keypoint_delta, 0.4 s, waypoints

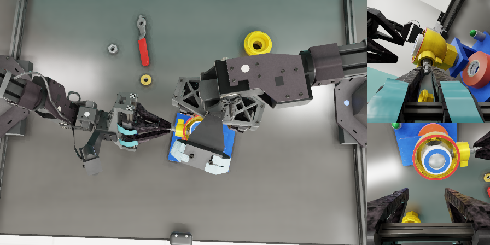R 66 622 131, 1 100 -1, -95 1 31, 52. L -31 676 109, 99 1 -15, -7 90 -42, 11. Camera 811, 1 98 18, 100 -1 0

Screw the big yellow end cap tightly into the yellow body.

R542517552495500483500499516 L500500500501490505499510495
